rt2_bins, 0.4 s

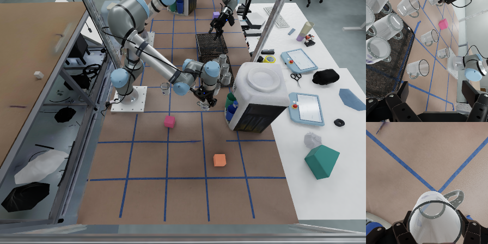R 570 -502 123, -1 0 -100, -67 74 1, 73. L 641 42 243, -55 -65 -52, -55 -19 81, 87. Camera 432 -1123 1004, -2 48 -88, 100 0 -2

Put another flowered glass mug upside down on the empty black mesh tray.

0 113 129 139 128 128 128 158 122 139 139 92 138 122 1
